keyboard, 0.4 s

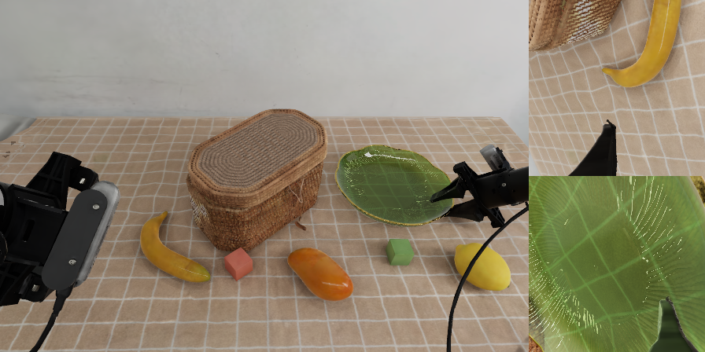R 372 489 455, -54 76 37, 62 65 -43, 34. L -205 306 234, 13 84 52, -28 53 -80, 84. Camera 516, 1 67 74, 100 -1 0

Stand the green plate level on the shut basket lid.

R> x34 L> d1 f1 w3 k2 q4 l3
